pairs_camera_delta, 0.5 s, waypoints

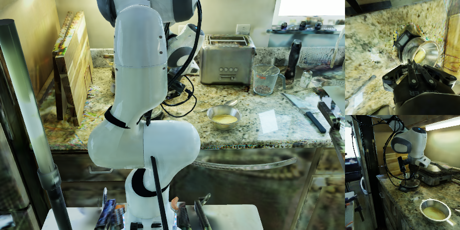R -51 -63 1330, -38 67 63, -87 -50 0, 10. Camera 804, 0 -82 -57

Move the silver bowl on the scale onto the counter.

position x=+122 y=+45 z=-60 rotation rx=-0.2 ry=-0.1 rz=+0.2 grip=-9
